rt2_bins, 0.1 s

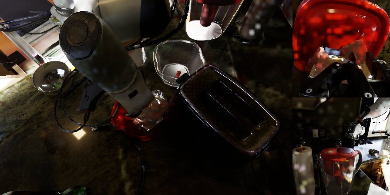R 508 -125 43, 6 26 -96, -53 82 19, 25. Camera 687 -307 568, -30 34 -89, 75 66 0

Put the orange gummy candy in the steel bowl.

0 128 128 128 128 128 128 185
